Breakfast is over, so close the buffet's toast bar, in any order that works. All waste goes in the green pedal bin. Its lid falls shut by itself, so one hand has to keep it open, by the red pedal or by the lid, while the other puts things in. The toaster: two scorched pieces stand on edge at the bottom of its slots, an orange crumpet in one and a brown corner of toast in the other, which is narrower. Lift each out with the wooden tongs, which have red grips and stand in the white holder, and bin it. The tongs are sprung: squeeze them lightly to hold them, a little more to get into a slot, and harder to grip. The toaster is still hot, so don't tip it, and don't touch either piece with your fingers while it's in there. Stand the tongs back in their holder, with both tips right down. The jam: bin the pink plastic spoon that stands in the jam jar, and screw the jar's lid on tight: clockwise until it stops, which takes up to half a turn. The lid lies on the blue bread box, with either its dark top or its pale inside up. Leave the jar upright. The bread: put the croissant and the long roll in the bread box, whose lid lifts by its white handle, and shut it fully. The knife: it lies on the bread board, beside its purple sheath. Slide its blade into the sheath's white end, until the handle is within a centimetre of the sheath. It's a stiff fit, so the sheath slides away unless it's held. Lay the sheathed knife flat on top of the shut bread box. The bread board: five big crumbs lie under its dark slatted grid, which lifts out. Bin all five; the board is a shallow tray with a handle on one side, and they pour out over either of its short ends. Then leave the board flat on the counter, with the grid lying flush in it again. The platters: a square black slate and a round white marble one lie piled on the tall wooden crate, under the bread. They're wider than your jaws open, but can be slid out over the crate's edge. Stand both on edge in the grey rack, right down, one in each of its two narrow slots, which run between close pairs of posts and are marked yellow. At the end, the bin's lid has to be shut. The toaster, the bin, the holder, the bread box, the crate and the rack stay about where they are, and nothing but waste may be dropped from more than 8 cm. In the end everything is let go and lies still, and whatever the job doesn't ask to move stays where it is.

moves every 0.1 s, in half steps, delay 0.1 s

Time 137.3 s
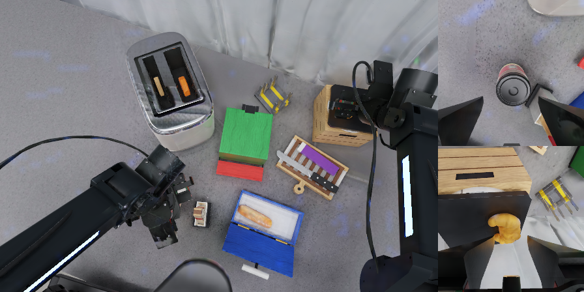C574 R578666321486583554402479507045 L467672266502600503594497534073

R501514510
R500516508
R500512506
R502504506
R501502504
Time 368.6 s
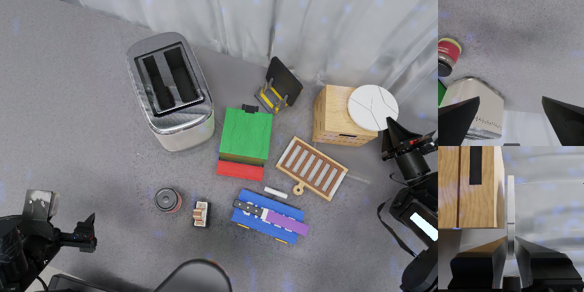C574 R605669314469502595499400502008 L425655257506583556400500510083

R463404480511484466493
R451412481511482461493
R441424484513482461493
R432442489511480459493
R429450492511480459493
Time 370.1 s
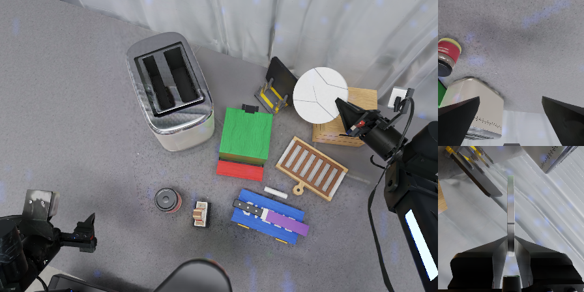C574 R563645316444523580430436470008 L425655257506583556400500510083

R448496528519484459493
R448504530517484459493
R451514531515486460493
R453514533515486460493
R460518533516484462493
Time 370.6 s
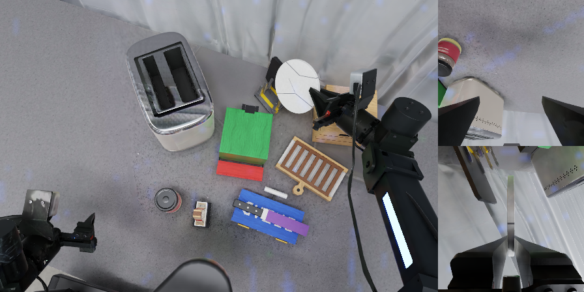C574 R551647323444532576418464455008 L425655257506583556400500510083

R467518531514486464493
R479514521512490476493
R482510518511492480493
R486508517509492483493
R486506515508492483493
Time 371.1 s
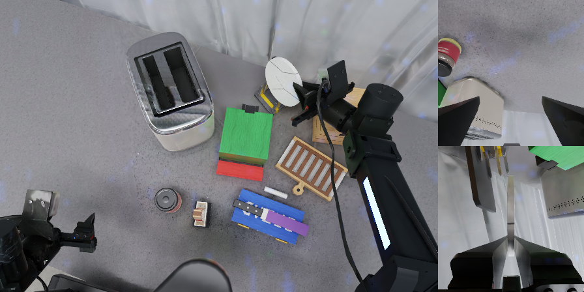C574 R545653329446539574417485447008 L425655257506583556400500510083

R485504513507492488493
R489502512507492489493
R492498507507494494493
R493496506507496494493
R490496509506496492493
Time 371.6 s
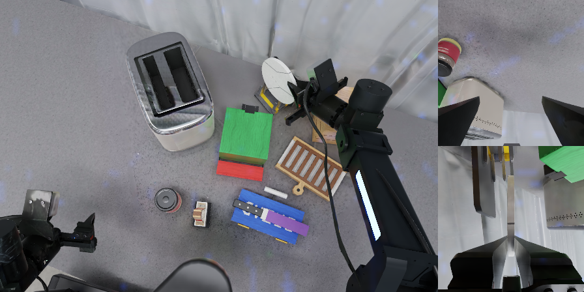C574 R543657331446542573418494443008 L425655257506583556400500510083

R488500510506494492493
R490500507507494494493
R495496504505496496493
R497490503
R497486503
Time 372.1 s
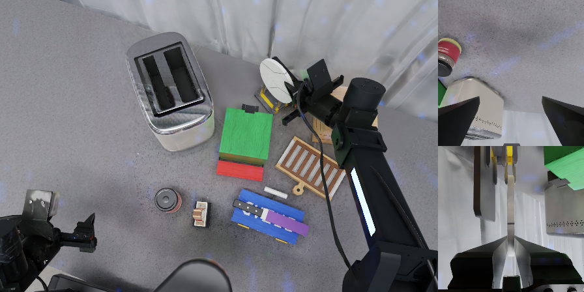C574 R542659332447544573419499442008 L425655257506583556400500510083

R497486503
R497486503
R494486502
R494486502
R496488501
R496488501
R496488501
R496488501
R496488501
R496488501
R496490501
R498492501
R498492501
R498494501
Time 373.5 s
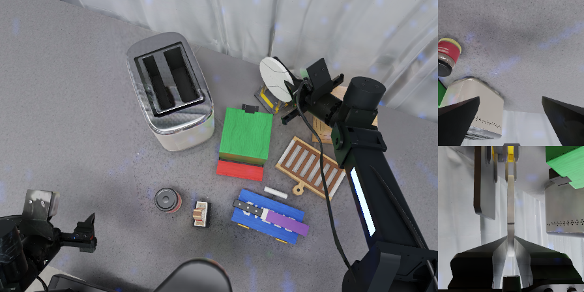C574 R542658333447543573419500441008 L425655257506583556400500510083

R498494501
R498494499
R498496499
R498496499
R498496499
R498496499
R498496499
R499496498
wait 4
R500506500
R501512498501502498493
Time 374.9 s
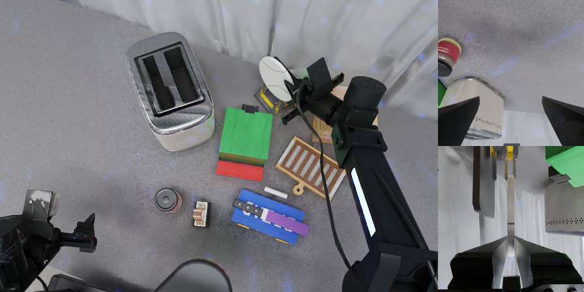C574 R541657333446543573419500441008 L425655257506583556400500510083

R502510499
R501506502
R501508504
R503516503
R502524501
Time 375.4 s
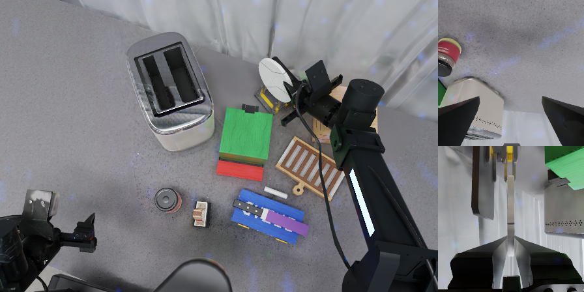C574 R541658332447542573419501441008 L425655257506583556400500510083

R502532501
R502536501
R502536501
R502540501
R502546501
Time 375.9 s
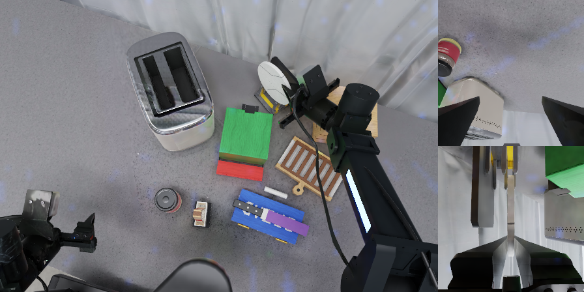C574 R541663332447542574419502441008 L425655257506583556400500510083

R502540501
R502536501
R502530501
R502532499
R502530499
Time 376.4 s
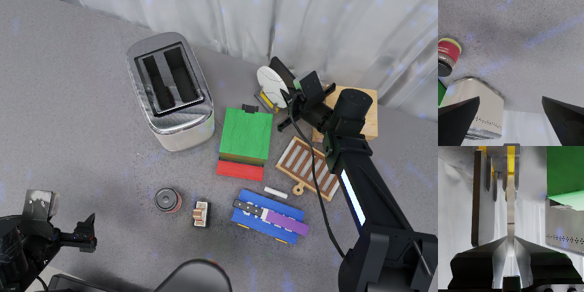C574 R541669333447542574419502441008 L425655257506583556400500510083

R502524501
R502524501
R502526499
R502524499
R502520499
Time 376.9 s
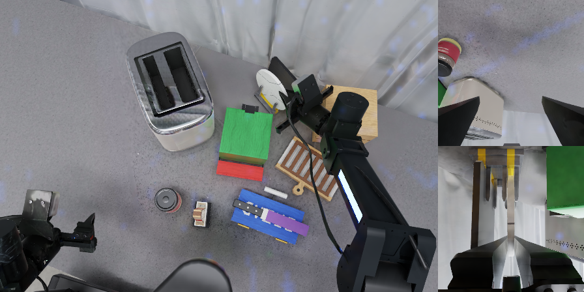C574 R541672332447542574419502441008 L425655257506583556400500510083

R502514499
R502514499
R502514499
R502514499
R502514499
R502514499
R502510499
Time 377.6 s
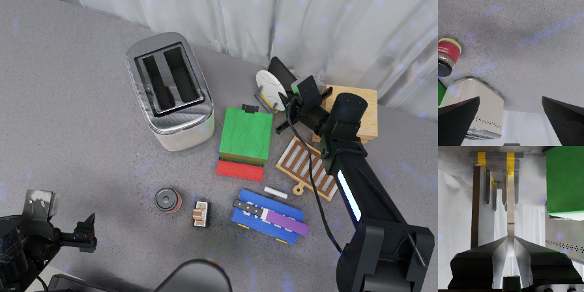C574 R541673332447542574419502441008 L425655257506583556400500510083

R502506499
hold
hold
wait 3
R500500500500500500514
R500500500500500500511
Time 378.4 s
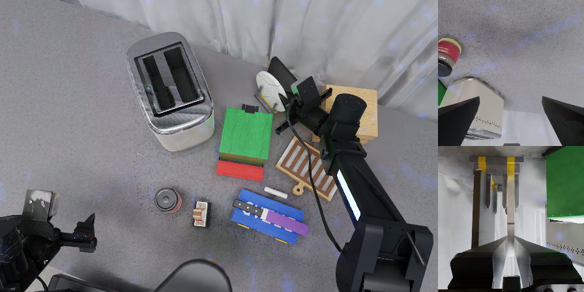C574 R542674332448543574419502441009 L425655257506583556400500510083

R500500500500500500508
hold
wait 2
R512494484
R522486470
R532474459
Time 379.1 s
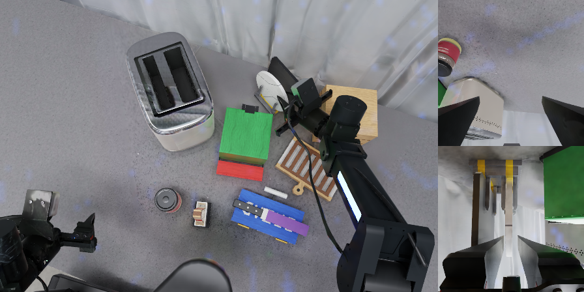C574 R542675330448543573419501442018 L425655257506583556400500510083

R533464457
R530468447499506498500
R529472437496512499500
R521480458498512499500
R523482460495516497540
